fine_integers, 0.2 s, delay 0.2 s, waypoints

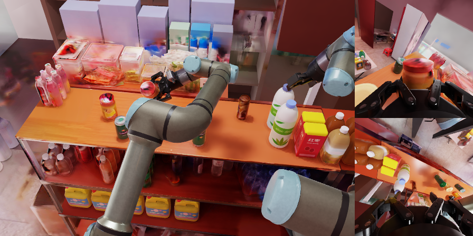R 373 -352 415, 46 5 -89, -2 100 4, 88. L 765 139 189, 18 87 -45, 88 6 46, 72. Camera -331 309 1094, 69 -20 -70, -28 -96 0
37316,-35219,41545,-130,26589,610,8759,76457,13898,18876,-13614,-19404,-13319,7194

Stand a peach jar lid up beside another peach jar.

37317,-35220,41549,-130,26588,610,8760,81301,27071,8876,-14654,-12726,-12449,3101
